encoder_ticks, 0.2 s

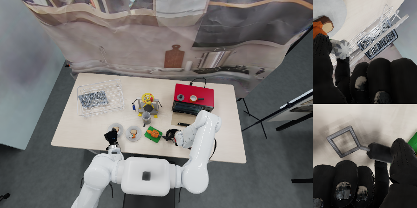R joints 10 -73 -82 -111 66 -2 -44, 312 -114 27, -32 76 -57, -74 17 65, 16, tips 0 -140 190, 5 -167 184, -4 -127 90, 6 -125 86, 10 -127 69. L joints 132 -67 -81 -113 111 41 3, 308 317 86, 44 22 -87, 78 39 49, 15, tips -18 146 188, -15 162 177, -11 134 94, -1 132 79, 10 126 67. Camera -47 -36 1305, 46 2 -89, 7 -100 1
2159,1219,1113,786,2804,2023,1542,16,0,-140,190,5,-167,184,-4,-127,90,6,-125,86,10,-127,69,3554,1280,1128,762,3308,2519,2079,15,-18,146,188,-15,162,177,-11,134,94,-1,132,79,10,126,67

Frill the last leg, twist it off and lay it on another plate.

2159,1219,1113,786,2804,2023,1542,0,0,-140,190,5,-168,184,-4,-127,90,6,-125,86,10,-126,69,3553,1276,1123,776,3291,2525,2093,0,-18,146,187,-15,162,177,-11,134,94,-1,132,79,10,126,67
